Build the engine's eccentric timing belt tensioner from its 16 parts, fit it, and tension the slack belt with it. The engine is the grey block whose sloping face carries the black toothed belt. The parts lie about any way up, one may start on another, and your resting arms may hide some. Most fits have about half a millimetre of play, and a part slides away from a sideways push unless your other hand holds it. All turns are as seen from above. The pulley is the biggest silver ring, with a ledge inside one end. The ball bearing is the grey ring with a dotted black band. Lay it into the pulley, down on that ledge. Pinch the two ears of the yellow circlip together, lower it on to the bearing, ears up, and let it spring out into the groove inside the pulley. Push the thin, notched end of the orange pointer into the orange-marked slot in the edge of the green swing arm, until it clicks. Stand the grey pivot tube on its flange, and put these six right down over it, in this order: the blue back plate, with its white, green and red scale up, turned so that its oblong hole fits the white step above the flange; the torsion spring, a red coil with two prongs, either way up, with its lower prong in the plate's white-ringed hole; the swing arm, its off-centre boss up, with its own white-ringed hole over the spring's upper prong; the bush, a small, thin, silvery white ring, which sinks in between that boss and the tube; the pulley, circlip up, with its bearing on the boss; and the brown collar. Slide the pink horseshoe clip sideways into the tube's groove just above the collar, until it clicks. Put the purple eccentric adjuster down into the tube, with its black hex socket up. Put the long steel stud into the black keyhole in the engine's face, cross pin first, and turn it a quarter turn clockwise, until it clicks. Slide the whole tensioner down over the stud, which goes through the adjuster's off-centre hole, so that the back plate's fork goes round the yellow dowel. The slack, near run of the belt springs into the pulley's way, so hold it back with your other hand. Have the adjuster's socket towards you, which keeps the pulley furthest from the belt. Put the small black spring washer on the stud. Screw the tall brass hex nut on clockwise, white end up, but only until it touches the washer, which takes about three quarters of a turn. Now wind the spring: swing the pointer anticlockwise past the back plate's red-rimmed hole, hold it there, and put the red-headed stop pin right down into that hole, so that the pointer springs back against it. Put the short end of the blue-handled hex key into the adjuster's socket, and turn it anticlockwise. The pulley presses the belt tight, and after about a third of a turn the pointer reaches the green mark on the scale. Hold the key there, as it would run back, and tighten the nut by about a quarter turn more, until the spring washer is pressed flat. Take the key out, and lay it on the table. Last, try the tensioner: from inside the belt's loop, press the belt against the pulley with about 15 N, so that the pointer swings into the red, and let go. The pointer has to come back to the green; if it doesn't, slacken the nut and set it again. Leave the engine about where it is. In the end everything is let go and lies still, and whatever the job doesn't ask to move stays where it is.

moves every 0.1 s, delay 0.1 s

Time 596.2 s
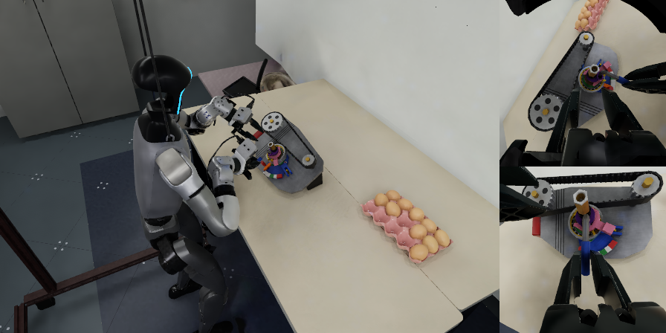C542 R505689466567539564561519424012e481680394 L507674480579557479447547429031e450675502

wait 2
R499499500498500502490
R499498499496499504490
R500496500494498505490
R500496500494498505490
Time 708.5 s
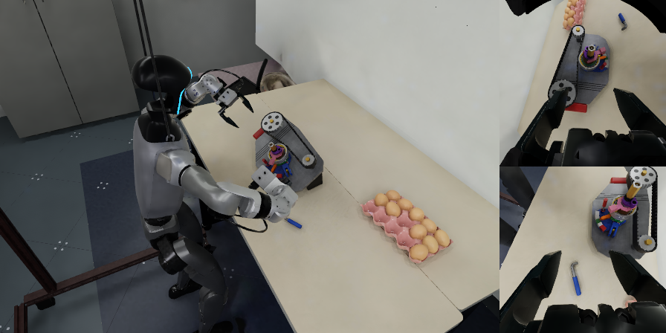C542 R514685427486565574572455553069e484638378 L495667494570564469431550448070e434666515

R499494499
R500497501
R500497501
R500498501
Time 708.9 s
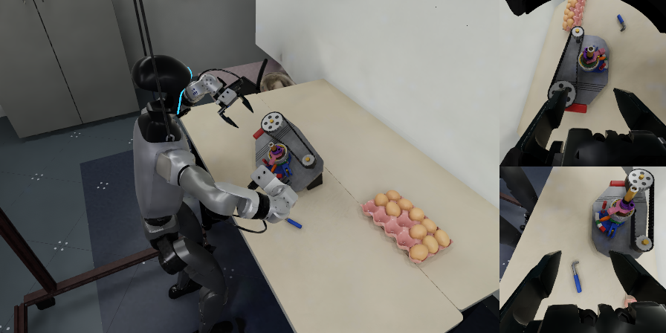C542 R514684425485565574571455554069e483637377 L495667493570564468430550448070e433665515

R501498501
R501498501
R501498501
R501498501
R501498501
R501498501
R501498501
R501498501
hold
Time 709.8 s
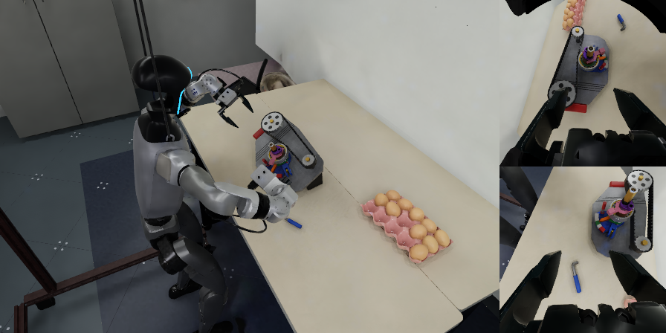C542 R514683426485565575571455554069e483637377 L495667493570564468430550448070e433665516

hold
hold
hold
hold
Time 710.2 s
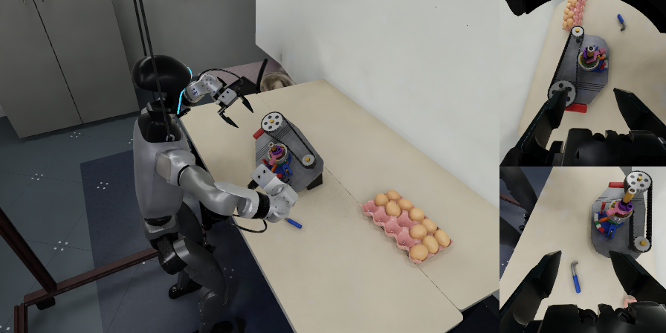C542 R514683426485565575571454553069e483637377 L495667493570564468430550448070e433665516

hold
hold
hold
hold
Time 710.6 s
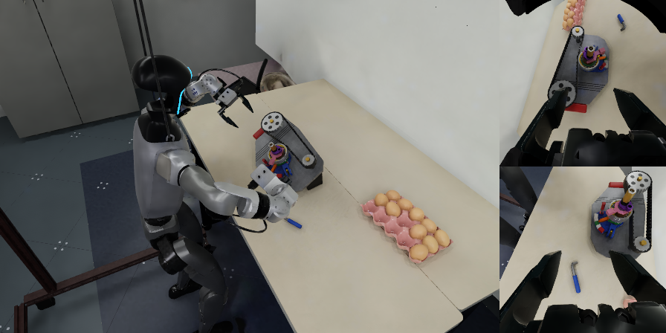C542 R514683426485565575571454553069e483637377 L495667493570564468430550448070e433665516

hold
hold
hold
hold
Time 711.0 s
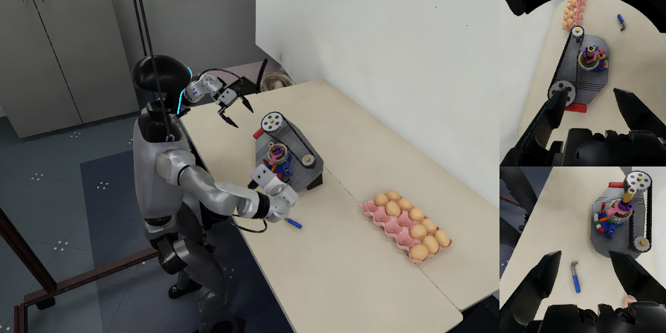C542 R514683426485565575571454553069e483637377 L495667493570564468430550448070e433665516

done
